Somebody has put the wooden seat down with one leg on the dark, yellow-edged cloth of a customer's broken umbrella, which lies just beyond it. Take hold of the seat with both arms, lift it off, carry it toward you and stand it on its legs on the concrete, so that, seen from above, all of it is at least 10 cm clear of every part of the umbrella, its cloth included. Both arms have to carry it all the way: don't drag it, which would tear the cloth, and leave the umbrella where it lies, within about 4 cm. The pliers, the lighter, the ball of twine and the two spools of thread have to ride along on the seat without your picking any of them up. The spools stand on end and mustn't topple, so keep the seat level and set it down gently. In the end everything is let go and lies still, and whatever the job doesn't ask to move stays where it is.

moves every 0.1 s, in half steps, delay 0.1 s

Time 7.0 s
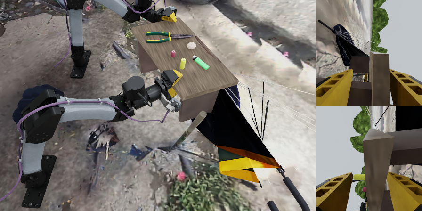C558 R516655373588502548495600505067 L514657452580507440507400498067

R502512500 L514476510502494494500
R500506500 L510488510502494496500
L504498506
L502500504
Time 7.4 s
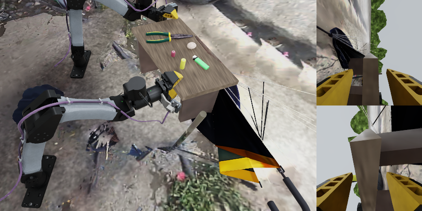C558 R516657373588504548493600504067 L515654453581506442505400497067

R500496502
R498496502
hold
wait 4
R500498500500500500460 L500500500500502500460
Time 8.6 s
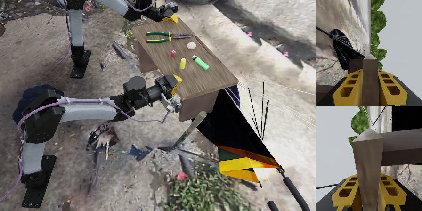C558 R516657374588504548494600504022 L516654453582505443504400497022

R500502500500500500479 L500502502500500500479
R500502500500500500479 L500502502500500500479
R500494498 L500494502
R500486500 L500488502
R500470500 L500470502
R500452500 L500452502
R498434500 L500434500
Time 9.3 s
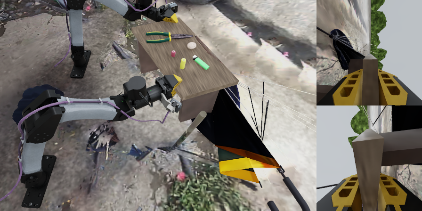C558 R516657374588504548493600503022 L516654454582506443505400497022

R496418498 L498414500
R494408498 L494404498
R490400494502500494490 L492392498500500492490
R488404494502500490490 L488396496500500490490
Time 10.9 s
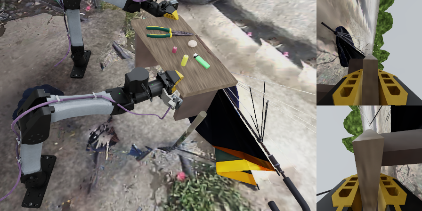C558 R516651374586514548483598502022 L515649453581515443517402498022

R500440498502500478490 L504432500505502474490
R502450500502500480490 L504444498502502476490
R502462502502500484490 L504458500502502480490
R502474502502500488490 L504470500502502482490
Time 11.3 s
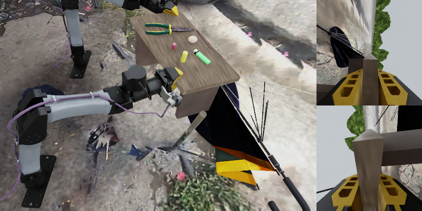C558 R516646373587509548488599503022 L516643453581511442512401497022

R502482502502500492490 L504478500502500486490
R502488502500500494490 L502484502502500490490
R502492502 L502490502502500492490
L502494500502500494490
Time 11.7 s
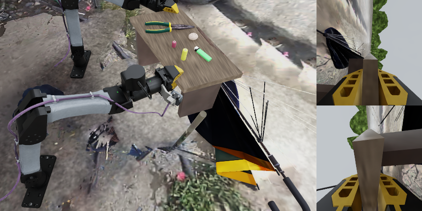C558 R516644373588506548491600503022 L516641453581508442508400497022

L502494502502500494490
L502496502
L502496500
L502496500
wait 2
R494502500 L496496502
R488502502 L492496502
R468502499502502500490 L478496502502504496490
R448502501502504500490 L464496501502506496490
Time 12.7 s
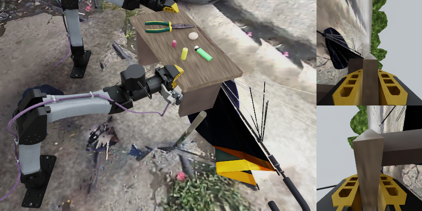C558 R516643373588506548492600503022 L516641453581508442508400498022

R420504498502508500490 L444498499502508496490
R404506498500508502490 L428504501502508498490
R426516501500506504490 L440512503502506500490
R428524499500506506490 L444522499500506502490
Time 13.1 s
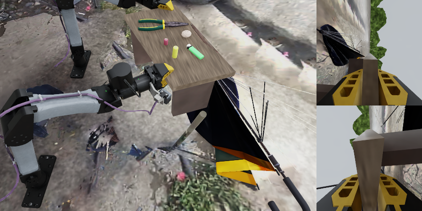C558 R505639373590502543496600504022 L508636452579505439504400497022

R424534495500508508490 L442534497500508504490
R418544492500508512490 L440546493500508508490
R410546490500508514490 L436546489500508510490
R410546486502508512490 L434542487502508508490
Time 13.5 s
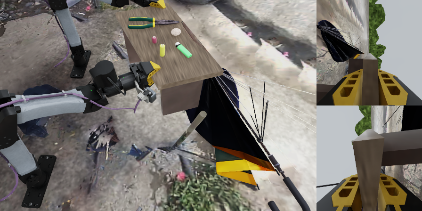C558 R493637372592500540499600504022 L500634452576503436501400497022

R408548484502508512490 L432542483504508508490
R406554482502510514490 L432550483504510510490
R408564482502510516490 L434560483504508514490
R408574482502510520490 L436570481504510516490
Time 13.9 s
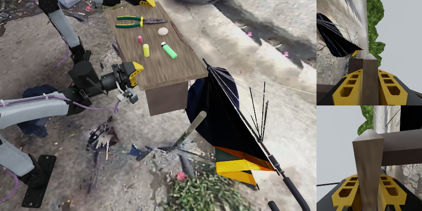C558 R481635370593496536502600505022 L490630449574501432498400495022

R410582480502510520490 L438582479504508518490
R412588478502510522490 L440590477504508518490
R420590480502508522490 L446594479502508518490
R420596480502508522490 L448598479502508520490
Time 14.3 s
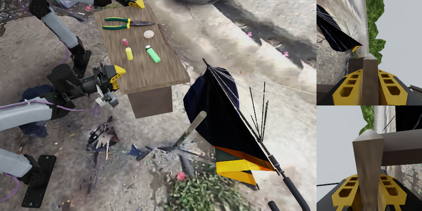C558 R464636366595495531503600507022 L478630445570502429497400494022

R426598481502508520490 L452600479504508518490
R436596483502508520490 L460600483504506520490
R448596487500506520490 L468604487502506520490
R458596489500504520490 L476606490502504520490
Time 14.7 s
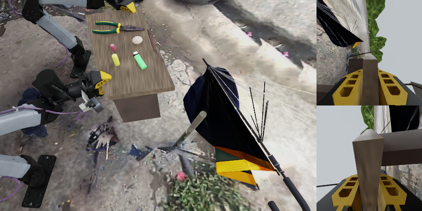C558 R455638363596494528503600508022 L471631441568503426496400492022

R464598491498504520490 L480610492500504522490
R470594491498502520490 L484608494500504522490
R480586496498502520490 L492600496500502522490
R486586496498502520490 L494600498500502522490
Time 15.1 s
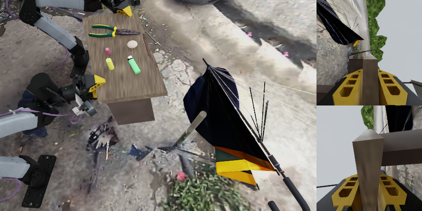C558 R450642362597495526503600509022 L467634440566503425496400492022

R488588498498500520490 L496602498500502522490
R486592498498500520490 L496608498500502522490
R486594498498500520490 L496610498500502522490
R486594498498500518490 L496610498500502520490
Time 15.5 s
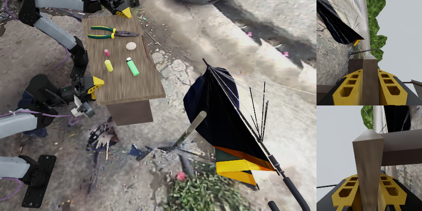C558 R448643362597495525503600509022 L466636439566504425496400492022

R490590498498500518490 L498604500500502520490
R492584498498500518490 L500598500500500520490
R496578500498500518490 L502592502500500520490
R496578500498498518490 L502592502500500520490
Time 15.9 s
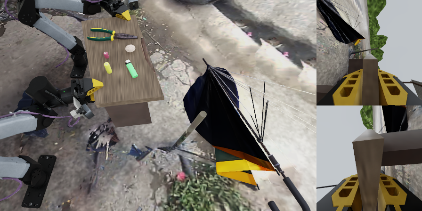C558 R447645361597495525502600509022 L465638439566504425496400492022

R496578500498498518490 L502592502500500520490
R496578500498498518490 L502592502500500520490
R498570500498500516490 L504584502500500518490
R500554502498500512490 L506566502500500514490
R500536500498500508490 L506544502500500510490
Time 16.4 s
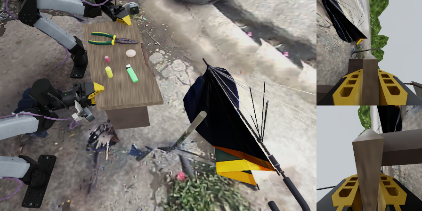C558 R447652361597500525497600509022 L465646439565507425501400492022

R500518498 L504524502500500506490
R500506498 L502510502
L502506502
L502506502
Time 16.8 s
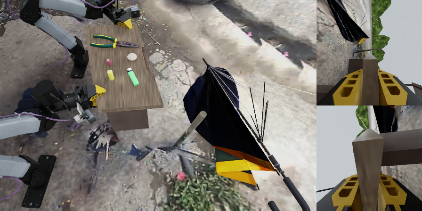C558 R446655361597502525496599509022 L465648439565508424503400491022

R500508500 L502512502
R500514500 L502518502
R500518500 L502522502
R500520498 L502524502
R500518498 L502522502
R500518498 L502520502
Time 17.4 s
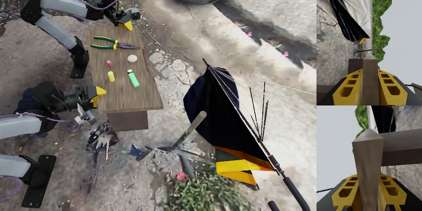C558 R446657361597502525495599510022 L465651439565509424503400491022

R500522498 L502526502
R502526498 L502530502
R502530498 L502534502
R502534498 L502538502
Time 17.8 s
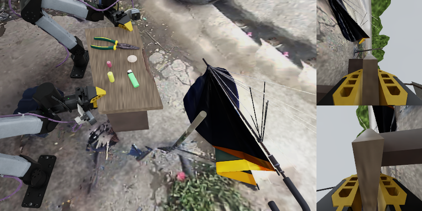C558 R446657361597500525497600509022 L465651439565507424501400492022

R500538500 L502544502500498506490
R502540498498500506490 L502546502500498508490
R502544500498500508490 L502552502500498508490
R502550500498500508490 L502558502500498510490
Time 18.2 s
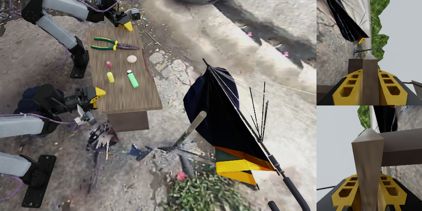C558 R446658361597499525499600509022 L465651439564506424500400492022

R500500500500500500490 L500500500500500500490
hold
hold
hold
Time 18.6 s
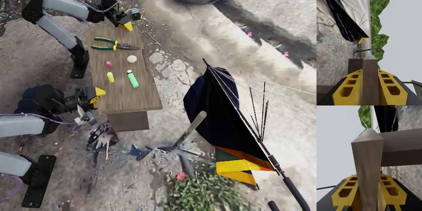C558 R446658361597498525500600510022 L465651439564506423500400492022

R502502500500500502521 L500502500500500500521
R500502500500500502521 L500502500500500500521
R500502500500500502518 L500502500500500502517
R502520502494500506500 L498518498496500510500
R502520502494500506500 L496520498496500512500
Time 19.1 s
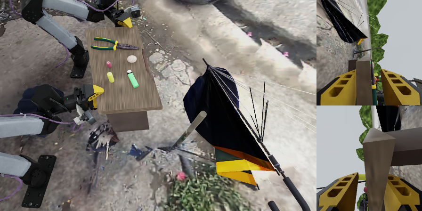C558 R446655361597495525502599512042 L466649439564505424495401490042

R502520504494500506500 L496520498496500512500
R502520504494500506500 L496520498496500512500
R478520494494492506524 L488518522496492510524
R460520485496486504524 L479512540496486508524
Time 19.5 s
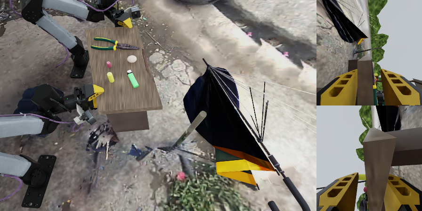C558 R446655361597496525501599512048 L466649439564505424497401490047

R450520477496484504512 L473510549498482506513
R460530485492486506500 L475516530498490506500
R466538491488486508500 L478524518496494508500
R468540493488486506500 L480528516494496510500
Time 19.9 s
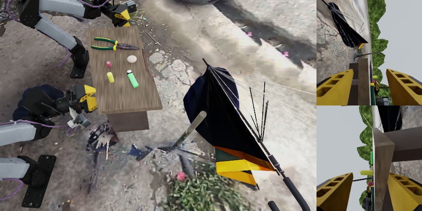C558 R440653358595494529502599515066 L463647446572505431496401489066

R464540491490486506500 L480528520494494510500
R468538491490488506500 L480526516494496508500
R474540493488488506500 L482526510494498508500
R476540494488490506500 L482528508494498508500
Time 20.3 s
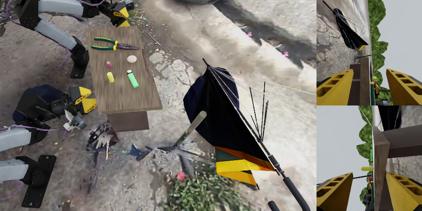C558 R436652356594494533501599515066 L462647450575505434497401489066

R476540496488490506500 L482526510494498508500
R474542497488488506500 L482526510494498508500
R480542498488490506500 L486526506494500508500
R486542498486492506500 L488526500494502508500
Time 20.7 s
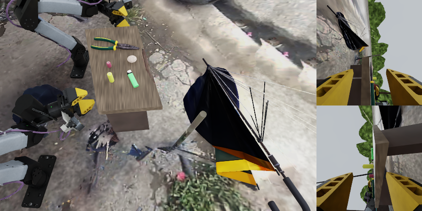C558 R433652355593493537501599516066 L460647453577505437498401489066

R490542502486494506500 L490526496494502508500
R492542502488494506500 L492524496494502506500
R492542502488494506500 L492522494496502506500
R492542502488494506500 L492522494496502506500
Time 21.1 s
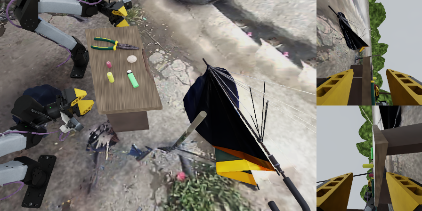C558 R433653355593494537500599514066 L460648453577506437499401490066

R494534502490496506500 L494518496496502504500
R496520502494498504500 L494514498
R498508502 L496508498
R500504500 L500500500
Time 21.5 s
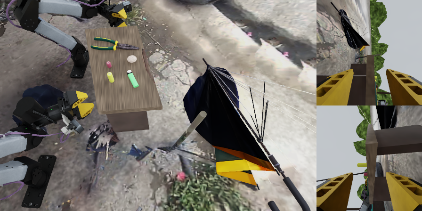C558 R432657355592498539498599510066 L459650453577506436501400492066

hold
hold
hold
hold
hold
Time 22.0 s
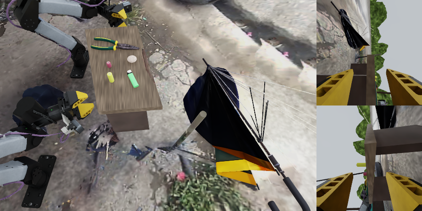C558 R432657355592498539498600510066 L459650453576506436501400492066

hold
hold
hold
hold
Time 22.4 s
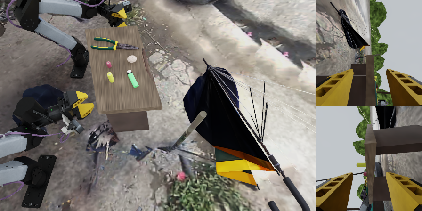C558 R432657355592498539498600510066 L459650453577506436500400491066

hold
hold
hold
hold
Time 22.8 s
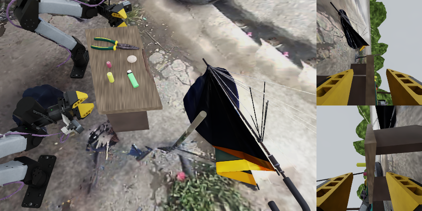C558 R432657355592498539498600510066 L459650453577506436500400492066

hold
hold
hold
hold
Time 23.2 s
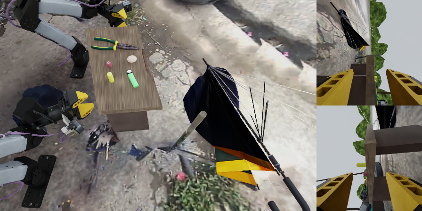C558 R432657355592498539498600510066 L459650453577506436500400492066

hold
hold
hold
hold
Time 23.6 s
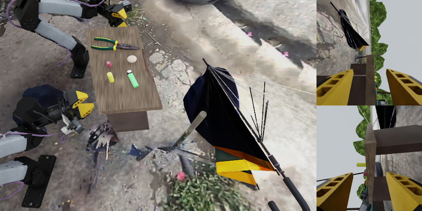C558 R432657355592498539498600510066 L459650453577506436500400492066

done
